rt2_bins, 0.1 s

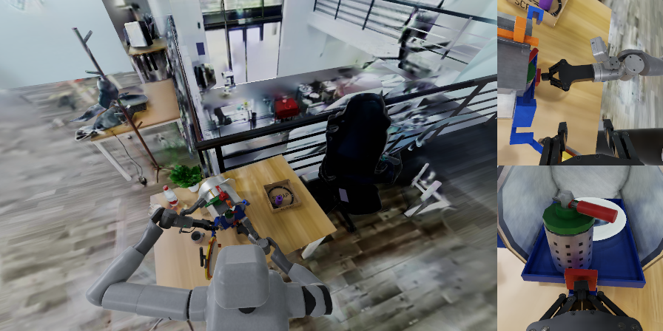R 452 67 110, 70 63 -34, 67 -74 0, 0. L 357 178 306, 13 -75 -65, -70 -53 48, 48. Camera -65 -12 1292, 65 0 -76, -2 -100 -1

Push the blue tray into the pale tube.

0 137 134 128 128 127 127 255 123 139 124 121 126 128 94
